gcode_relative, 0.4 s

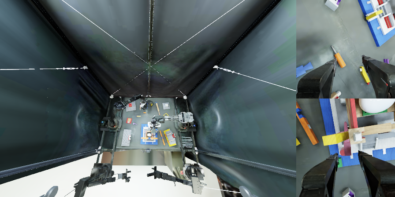R -64 -69 125, -35 0 -94, 12 99 -4, 32. L 187 40 93, -64 -30 -70, -76 39 53, 43. Camera -180 15 1234, 43 -1 -90, 1 -100 1

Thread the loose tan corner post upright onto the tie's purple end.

T1 G91 G1 X24.3 Y13.2 Z18.5 A2.0 B14.7 C-5.6 S31.4
T2 G91 G1 X23.2 Y20.7 Z-16.0 A17.3 B-5.3 C19.9 S43.6
